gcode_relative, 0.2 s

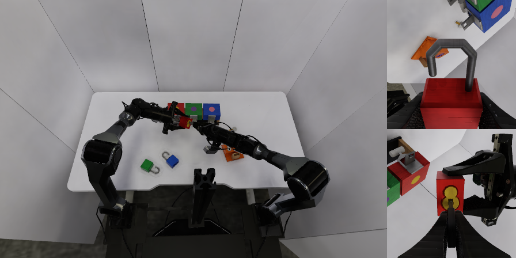R 320 -5 242, 58 74 -35, -33 60 73, 7. L 353 50 218, 6 -83 -55, 73 -34 59, 48. Camera -140 27 1003, 50 -2 -86, -1 -100 2

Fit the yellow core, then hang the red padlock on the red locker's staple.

T1 G91 G1 X-1.6 Y0.4 Z0.7 A-0.2 B-0.1 C0.1 S0.0
T2 G91 G1 X-1.2 Y-1.0 Z0.2 A-0.2 B0.3 C-0.2 S5.2
